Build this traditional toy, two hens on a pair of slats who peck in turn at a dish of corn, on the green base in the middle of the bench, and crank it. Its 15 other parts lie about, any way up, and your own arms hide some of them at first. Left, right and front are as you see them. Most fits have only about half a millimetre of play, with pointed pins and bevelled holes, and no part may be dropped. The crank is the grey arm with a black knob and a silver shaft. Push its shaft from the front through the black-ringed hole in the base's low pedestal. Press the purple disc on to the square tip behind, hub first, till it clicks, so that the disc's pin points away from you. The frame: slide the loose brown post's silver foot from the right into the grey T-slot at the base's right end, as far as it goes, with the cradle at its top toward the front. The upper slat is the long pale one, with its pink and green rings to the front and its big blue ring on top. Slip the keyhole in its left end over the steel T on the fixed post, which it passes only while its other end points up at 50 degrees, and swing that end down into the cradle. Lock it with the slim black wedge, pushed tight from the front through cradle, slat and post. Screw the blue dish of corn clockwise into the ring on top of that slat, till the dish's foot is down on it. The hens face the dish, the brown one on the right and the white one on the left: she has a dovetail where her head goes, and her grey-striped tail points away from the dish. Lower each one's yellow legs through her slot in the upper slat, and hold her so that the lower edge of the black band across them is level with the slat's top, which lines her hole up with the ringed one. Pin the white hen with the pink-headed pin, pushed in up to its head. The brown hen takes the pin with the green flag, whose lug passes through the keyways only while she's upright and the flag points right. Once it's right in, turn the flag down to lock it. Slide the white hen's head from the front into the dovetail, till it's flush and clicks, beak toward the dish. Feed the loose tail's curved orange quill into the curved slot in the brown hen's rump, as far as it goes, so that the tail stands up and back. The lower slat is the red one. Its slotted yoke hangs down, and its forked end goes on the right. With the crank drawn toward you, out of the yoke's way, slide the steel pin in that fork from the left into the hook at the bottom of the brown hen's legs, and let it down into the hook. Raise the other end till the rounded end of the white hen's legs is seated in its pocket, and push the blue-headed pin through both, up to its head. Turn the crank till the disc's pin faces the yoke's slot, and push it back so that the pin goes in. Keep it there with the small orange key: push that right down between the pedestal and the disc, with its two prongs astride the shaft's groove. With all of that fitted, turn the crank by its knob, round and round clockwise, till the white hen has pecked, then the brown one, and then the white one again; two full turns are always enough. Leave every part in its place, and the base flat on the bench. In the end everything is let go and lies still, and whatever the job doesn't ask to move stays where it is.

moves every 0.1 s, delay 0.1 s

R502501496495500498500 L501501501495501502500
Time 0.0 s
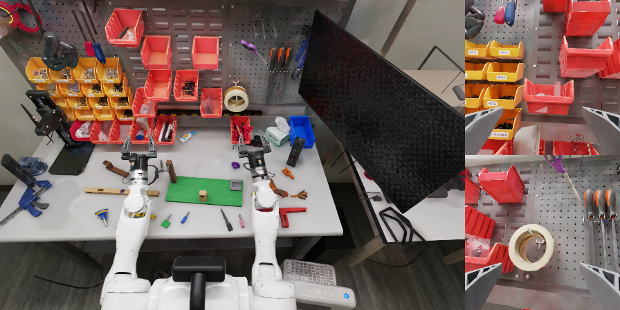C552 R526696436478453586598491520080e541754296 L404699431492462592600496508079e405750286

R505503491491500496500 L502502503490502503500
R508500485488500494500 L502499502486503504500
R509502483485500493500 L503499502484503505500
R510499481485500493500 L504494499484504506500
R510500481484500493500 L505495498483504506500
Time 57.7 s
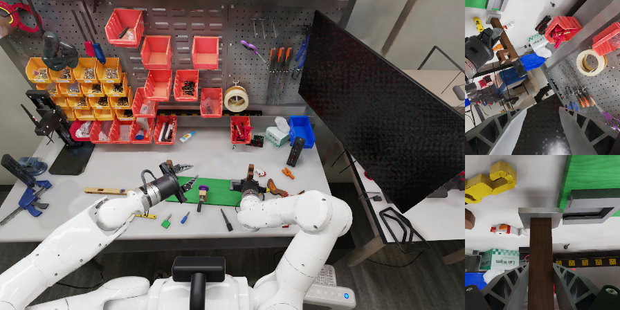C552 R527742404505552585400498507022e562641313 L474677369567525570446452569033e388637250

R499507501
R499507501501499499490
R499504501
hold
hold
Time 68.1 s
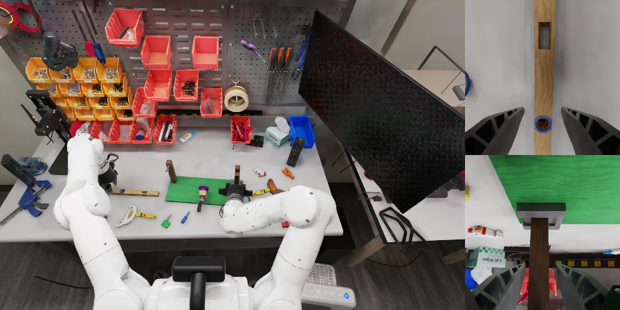C552 R512741399506552585400501507031e555644318 L370753392500600501503499600037e401659323

L502501501
L503501501
L502500501
L502500501
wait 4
L501508500
L501515499
L500517498
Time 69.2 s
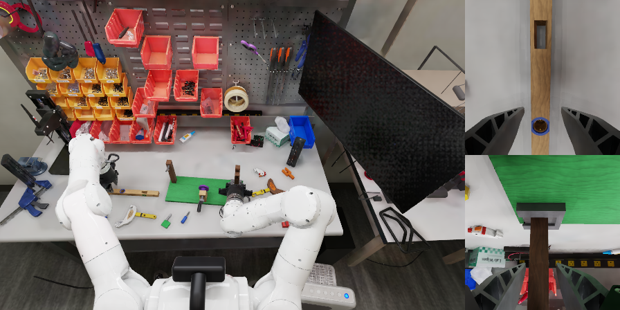C552 R512741399506552585400501507031e555644318 L370755393500600501504499600037e401660324

L498512497
L498510498
L498509498
L498509498
L498508498
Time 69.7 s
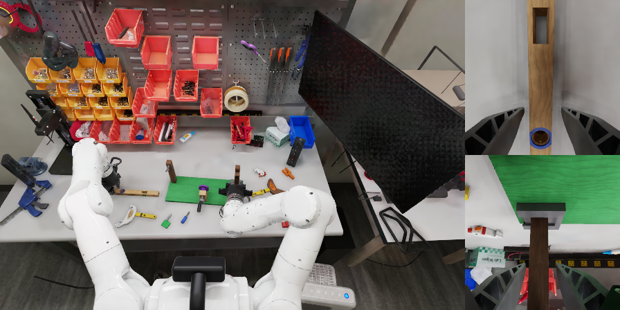C552 R512741399506552585400501507031e555644318 L371760393501600501504499600037e401662325

L498508499
L498508499
L497505499500500501463
L498502500500500501463
L498501497499500500477
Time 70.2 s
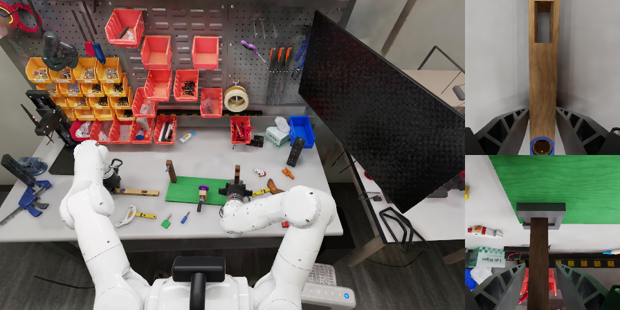C552 R512741399506552585400501507031e555644318 L371763393500600502504498600023e401663325

L498501497499500500479
L498502498499500500479
L498502498500499500479
L499501498
L499501498
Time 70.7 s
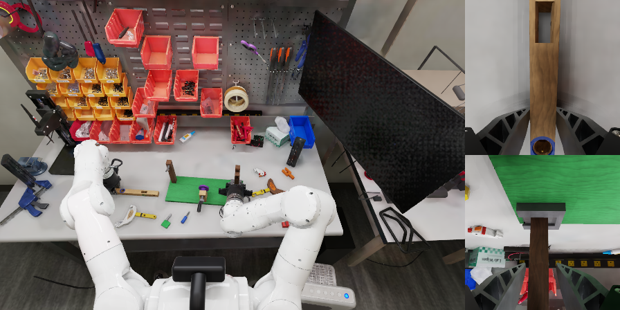C552 R512741399506552585400501507031e555644318 L371763393500600501504499600022e401663325

L499501498
L499501498
L499501499
L499501499
L499501498
L499501498
L499501498
L499501499
L499501499
L499501499
L499501498
L501487498
L502473498
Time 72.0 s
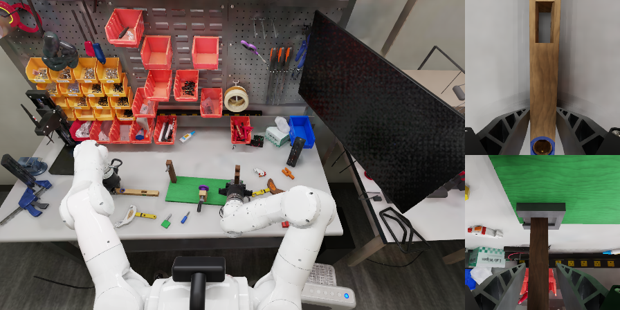C552 R512741399506552585400501507031e555644318 L370763392501600501503499600022e401663325

L513466501501500497490
L524468502501500495490
L529471500501500494490
L520480502502500496490
L521482501502500496490
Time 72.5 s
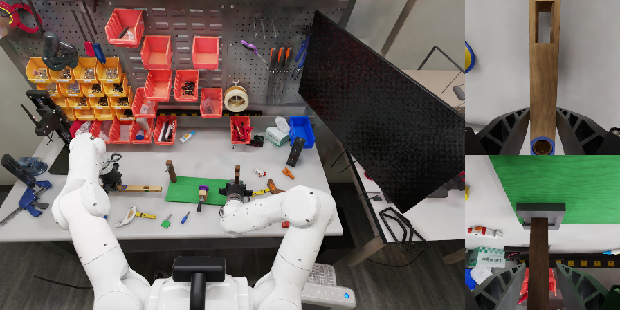C552 R512741399506552585400501507031e555644318 L378750390507600500502500600022e402655321

L528480499501499494490
L534475499501499493490
L524481500501500495490
L524481500501500495490
L529479498501500494490
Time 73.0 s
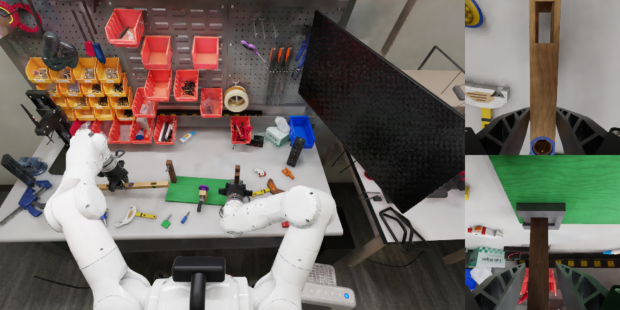C552 R512741399506552585400501507031e555644318 L390743389516599500500500600022e403649317

L534476499502500493490
L525481499502500496490
R504498493 L524481499501500496490
R507496487499501500500 L529479498501500494490
R509494484498501500500 L533476498501500493490
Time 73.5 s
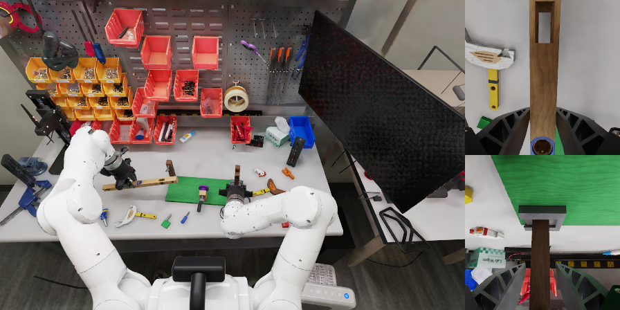C552 R513741397506552585400501507031e557643317 L403734387526597501499499600022e404643313

R506496489e511497492 L524481499501500495490
R519487481494502500500 L532476498502499493490
R529476471490503500500 L545469495501498491490
R522463463489503505500 L553462494502499489490
R509460459489501509500 L553462494502500489490
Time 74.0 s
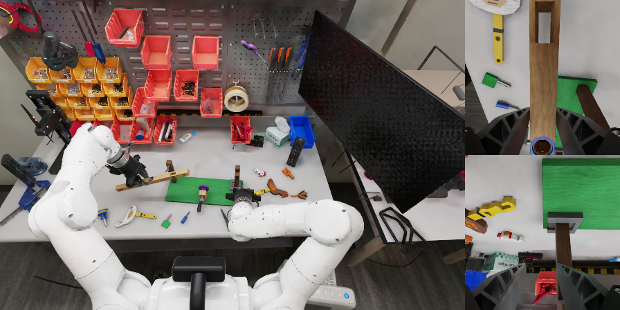C552 R521734386508562578400502509031e570640303 L420723384539592502496499600022e405638308

R488455464491498515500 L552463493501499489490
R474453470493496518500 L553463493501499489490
R466451478496495519500 L552463493502499489490e497492484
R464450483498495518500 L552463493502499489490e495493484
R464449488499495518500e515517490 L553462493502500489490
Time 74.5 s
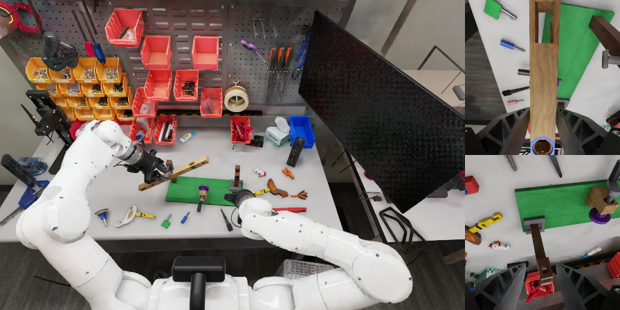C552 R512713369486573567403478504031e589645280 L446706380556583504492500600022e405632301

R465448491500494518500e512516495 L553463493502500489490
R468447495500495518500 L552463493502499489490
R471445497501496518500 L552463492501499489490
R474442500502496517500 L552463491502499490490
R477442502502496516500 L552464491502499490490e497498492
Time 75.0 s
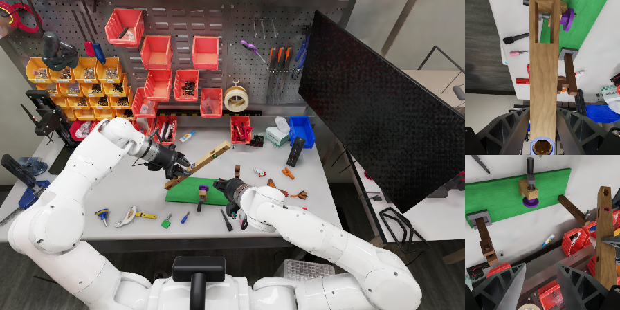C552 R496687366459564565414449495031e593650277 L472689377572569507489501599022e405629295

R483462505501498511500e500501507 L532478493501500494490e495501496
R489483506501499505500e499500509 L512490496501501497490
R492497504500499503500 L501497500
R494496505 L501497501
R495496505500500502500 L501497501
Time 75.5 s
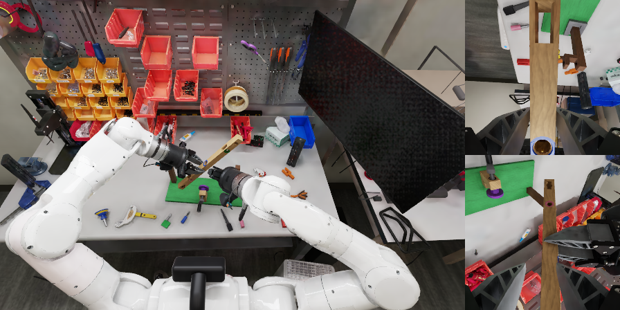C552 R489674368448556564422438491031e593650279 L482682375576564508489501599022e405629294

R494495505 L501497501
R494496505500500502500 L501498500
R495497504 L501498500
R498499502
hold
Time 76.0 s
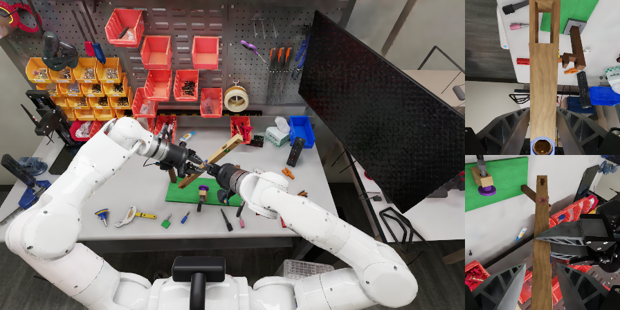C552 R487672370447555564424436491031e592648280 L482682375577564508489501599022e405629294

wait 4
R494505504
R491509508
R493509508500501500500
R496507508
R495507507
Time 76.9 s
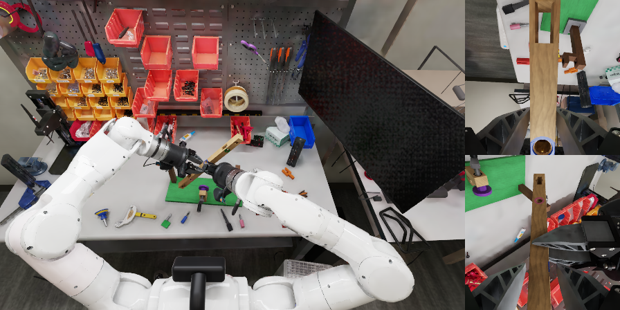C552 R484675372446554565424435492031e590646282 L482682375577564508489501599022e405629294

R496507507
R498504505
R499503505
R498503505
R497504506
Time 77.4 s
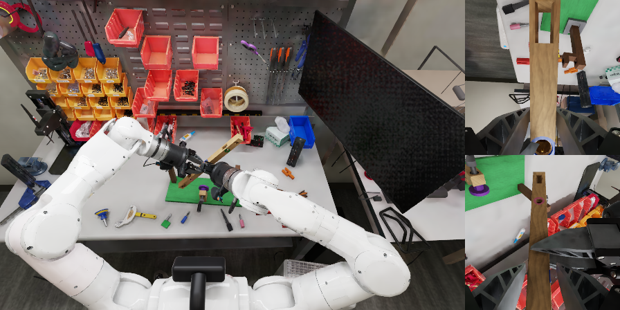C552 R482677375446554565424435492031e588645284 L482682375577564508489501599022e405629294

R497504506
R499503504500500499468
R501501502500500499469
R500499501500500500478
R500499501500500500478
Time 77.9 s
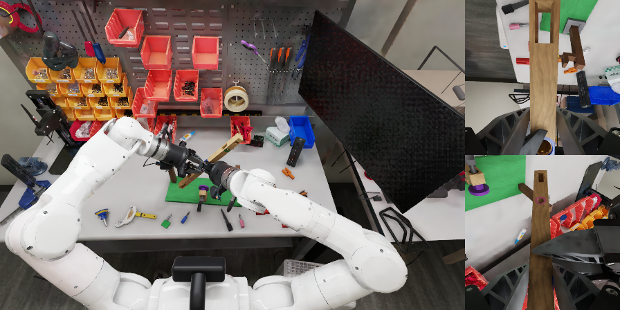C552 R481678376447555564424436492022e587644286 L482682375576564509488501599022e405629294

R500499501500500500478
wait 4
L500500499500500500514
L500500499500500500512
L500501499500500500510
hold
L499500502
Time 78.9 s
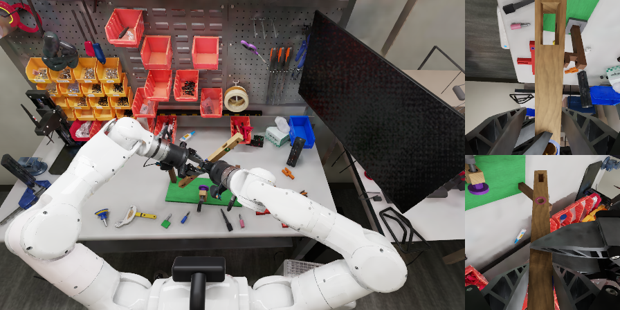C552 R481678377447555565424436492022e587644286 L483682375577564508489501599033e404629293

L499500502
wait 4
L489491499
L479483498
L469485500502499503500
L465493501503499505500
R493505503500501500490 L465504503505498508500
R486509506500503500490 L466513505506497510500
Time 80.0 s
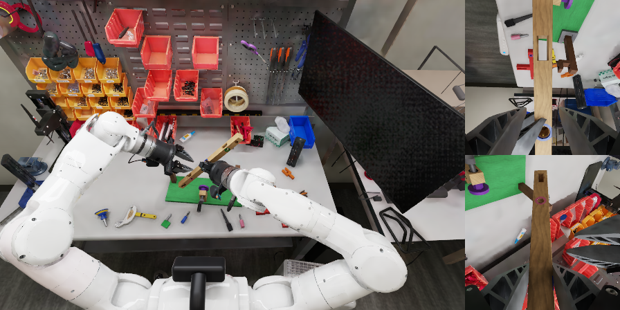C552 R481678377447555565424435492022e586644286 L470677375573568511488497599033e402629290

R483513507500503499490 L468517503506498511500e489503488
R489509503 L479511501503499506500e490504493
R485512506500502500490 L482509501503499505500
R478515511500504501490 L474515502505498509500
R473521511499504500490 L467519503506498511500
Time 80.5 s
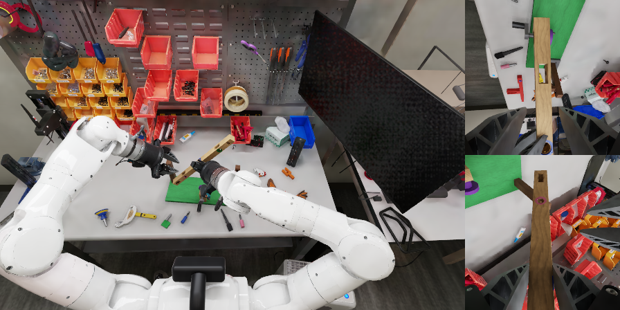C552 R473683381451554568424435496022e579639292 L456684377561576520486486598033e399629285

R483512507499503500490 L480511501503499507500
R483512507499503499490 L480511501503498506500
R479514512500505500490 L473516503505498509500
R473520511499505500490e468498527 L467519502506498511500
R482513507e480502519 L480512500503499507500
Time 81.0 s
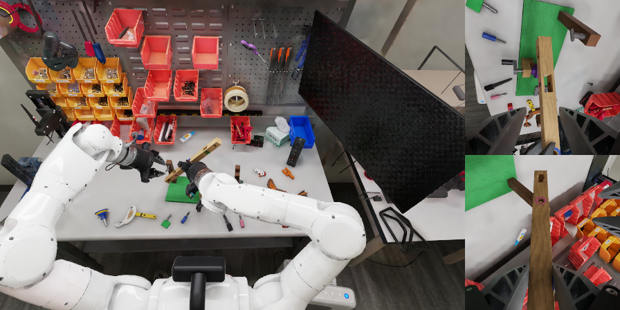C552 R462691386456554572424436502022e566634301 L442692379548583529486474596033e397629280

R490507510 L480511500503498506500e494502492
R495503517 L472515503505498509500e493503489
R494505521500501499490 L468518503506498510500
R496504514 L481512501503499506500
R499501506 L480512500503499506500
